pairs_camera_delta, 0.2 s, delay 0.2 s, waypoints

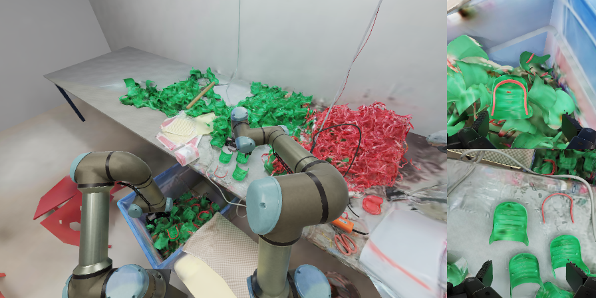R 84 24 1047, 4 56 83, -89 -35 28, 88. L -403 494 1223, 25 85 46, -92 36 -15, 88. Camera 959, -3 -68 -73

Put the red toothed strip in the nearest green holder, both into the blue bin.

R: position x=-1 y=-1 z=+0 rotation rx=+0.3 ry=+0.3 rz=+0.2 | L: position x=+0 y=-2 z=-3 rotation rx=-0.4 ry=-0.4 rz=-0.2 grip=-1
